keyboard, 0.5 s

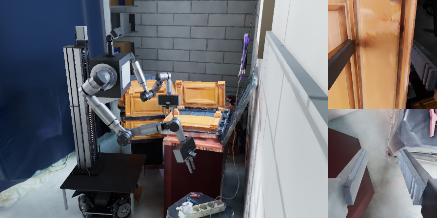R 164 894 1439, 32 94 -6, -54 13 -83, 30. L 41 783 1951, 3 99 -13, -95 7 31, 51. Camera 840, 0 34 94, 100 0 0

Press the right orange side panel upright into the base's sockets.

R> a20 r91 w131 i5 e9 l15 x1 L> r31 w11 k12 e1 j4 x41
